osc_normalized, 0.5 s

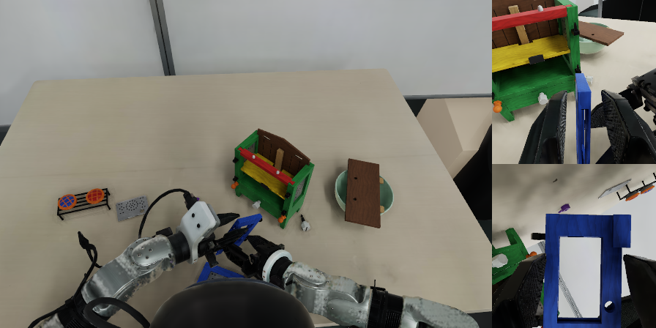R 297 -4 86, 65 65 -39, -47 75 46, 58. L 303 -3 145, 49 -85 -21, -87 -49 -5, 27. Camera 19 2 671, 63 -3 -78, -2 -100 2

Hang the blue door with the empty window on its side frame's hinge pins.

[0.000, 0.000, 0.000, 0.000, 0.000, 0.000, 0.57, 0.001, 0.000, -0.001, -0.008, 0.013, -0.002, 1.00]
